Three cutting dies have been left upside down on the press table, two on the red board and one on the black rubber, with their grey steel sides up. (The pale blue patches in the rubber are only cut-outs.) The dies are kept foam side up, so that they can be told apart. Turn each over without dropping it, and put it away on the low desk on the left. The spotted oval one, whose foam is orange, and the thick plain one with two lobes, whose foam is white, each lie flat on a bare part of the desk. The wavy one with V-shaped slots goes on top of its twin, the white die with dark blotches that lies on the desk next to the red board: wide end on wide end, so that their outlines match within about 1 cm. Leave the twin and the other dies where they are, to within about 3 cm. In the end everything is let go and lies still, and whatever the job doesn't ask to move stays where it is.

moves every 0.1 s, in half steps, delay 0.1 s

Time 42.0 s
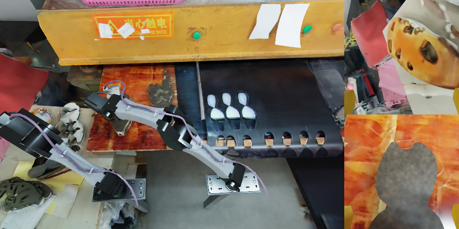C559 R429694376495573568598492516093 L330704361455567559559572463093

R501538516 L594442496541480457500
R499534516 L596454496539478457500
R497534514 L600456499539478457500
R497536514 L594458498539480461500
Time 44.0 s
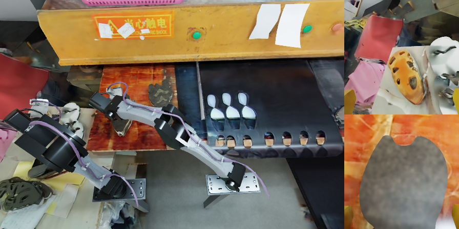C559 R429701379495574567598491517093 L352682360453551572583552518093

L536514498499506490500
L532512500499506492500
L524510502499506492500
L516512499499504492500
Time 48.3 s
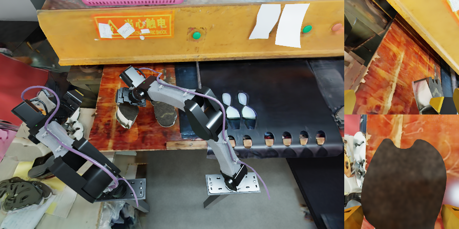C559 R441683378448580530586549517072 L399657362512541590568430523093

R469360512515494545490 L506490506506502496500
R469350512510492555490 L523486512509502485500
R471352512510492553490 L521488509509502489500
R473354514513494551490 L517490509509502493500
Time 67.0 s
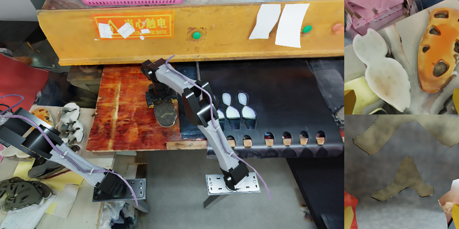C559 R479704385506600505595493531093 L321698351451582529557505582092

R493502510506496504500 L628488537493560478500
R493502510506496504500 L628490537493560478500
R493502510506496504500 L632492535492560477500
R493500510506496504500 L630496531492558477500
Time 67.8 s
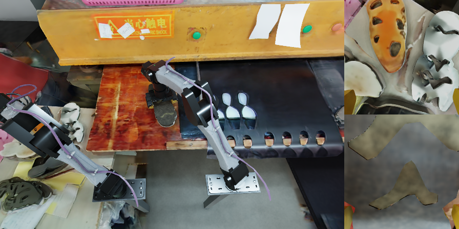C559 R479707386506600505595493531093 L342693361471587540587506550092

R495494508 L586496508497528480500
R495490508 L580494505499524482500
R496490506 L568496501499518482500
R496492506 L564496498501518482500
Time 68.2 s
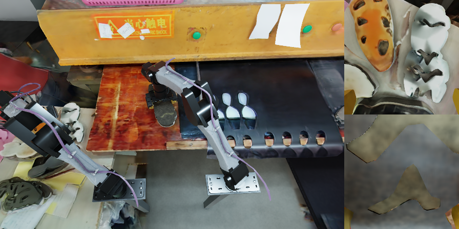C559 R479707386505600506594493532093 L348693364477589540592506540092

R496492506 L564498498499516482500
R496492506 L566494502501518482500
R498492504 L566492504501518482500
R498494504 L564492502501516484500
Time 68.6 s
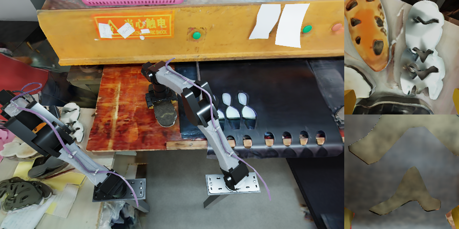C559 R478707386505600506594493533093 L350694364480589540593505536092

R498494502 L556490500501512484500
R500494502 L550490497503510486500
R500494500 L548490495503508484500
R500494500 L546490495503508484500
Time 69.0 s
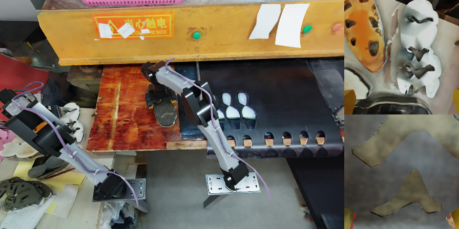C559 R478707386504600507594494533093 L352694365482590540594505533092

R502494500 L546492495503508484500
R502494500 L544492495503508486500
R500494500 L538492495503506488500
R500492500 L532502494501504490500
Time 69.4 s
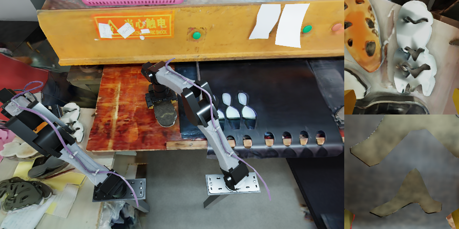C559 R478708386505600507594493533093 L354691365485589543595502530092

R498492502 L524512496499502490500
R500492502 L514516497497500492500
R498492502 L504512498
R498492502 L498510498
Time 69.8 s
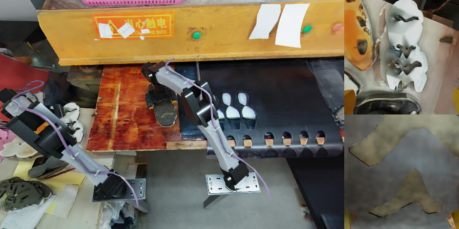C559 R478708386505600507594493533093 L357691364489590543596498529092

R498492502 L496508500
R500492502 L496508500
R500492502 L496508500
R500494500 L496508500
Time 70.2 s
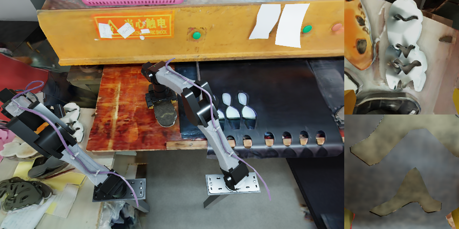C559 R478707386504600507594494533093 L358691364489590542596498529092

L496508500
L496508500
L496506500
L496506500
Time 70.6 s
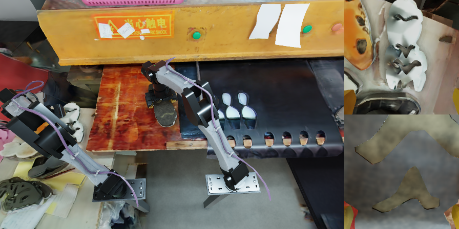C559 R478706386504600508594494533093 L358691364489590542596498529092

L496506500
L496506500
L496504500
hold
L496498500
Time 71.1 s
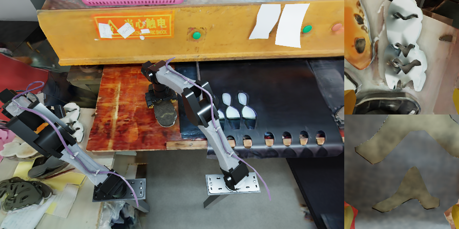C559 R478706386504600508594494533093 L358692364490590542596497529092

L496498500
L496498500
L496498500
L496498502
hold
L498498502
hold
R500502500500500498460 L496498500
R500502502500500500460
R500502500500500500460
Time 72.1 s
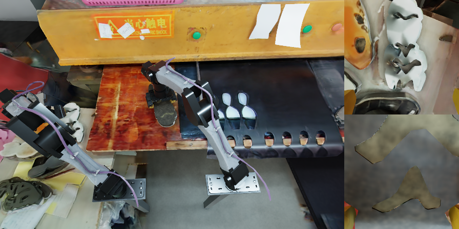C559 R478706386504600507594494533088 L358692364490590542595497530092

R500502500500502500460
R498502500500500500460
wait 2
R500494500
R500486498
R504458496
R509432493502500500490
R511408491510492503490
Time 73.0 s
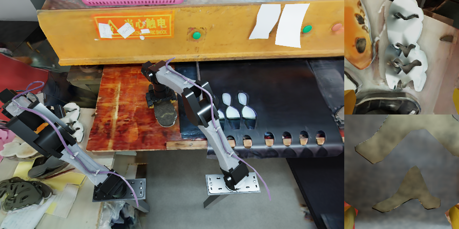C559 R478706386504600507594494533088 L357692364489590542595498530092

R511386489518486507490
R511376493531476512490
R506370500543468517490
R497376514553464522490
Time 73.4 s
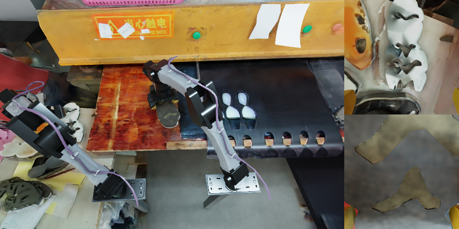C559 R482700381504600507592493538088 L357692364489590542595498530092

R488386525559460524490
R482394533562460526490
R478396535564460526490
R475392538566460527490
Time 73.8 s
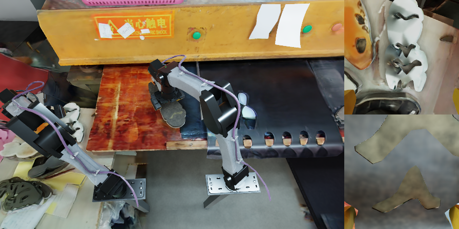C559 R486692376495598520585493552088 L357692364489590542595498530092

R473384542568460529490
R471378544570458531490 L510488501504500498500
R471374546572460533490 L522478501506500494500
R469374548570462535490 L544460501513500487500
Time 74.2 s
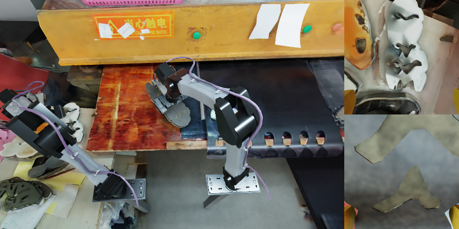C559 R489686373483592535572487568088 L357692364489590542595498530092

R465374548568464537490 L566440502519500479500
R462378552564468536490 L580426501524500474500
R464376554562472536490 L599420495524500468500
R466374554562474538490 L609426491525500464500
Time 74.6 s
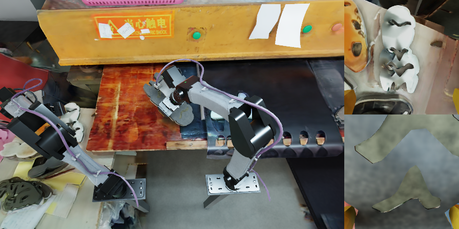C559 R491683370472586543562482577088 L362684366493586550595491530092

R466368552562472538490 L619434488521500457500
R462374552556478538490 L599454489515502463500
R460368551558478538490 L601454489515502461500
R461366549561476540490 L607454487515504459500
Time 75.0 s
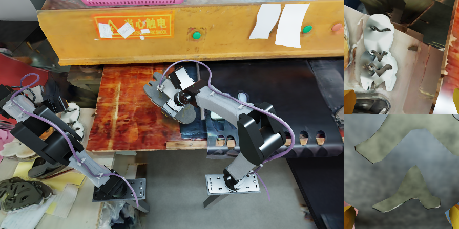C559 R493680370465581546556478580088 L370676365501582557593479529092

R465362544563472540490 L621446484515504455500
R465364548558478538490 L601454487513504463500
R458368553554484536490 L577468489508504472500
R454372555550488535490 L557486490503502478500
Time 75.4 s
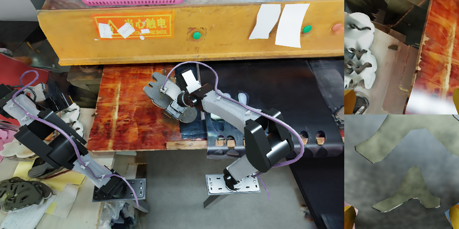C559 R494678368458577548549475583088 L379670365511578562590466527092

R459370549554484538490 L575480485504504470500
R465364542559478540490 L599464483507506462500
R467364542557480540490 L593464484506506464500
R463362546554484538490 L577470485506504472500
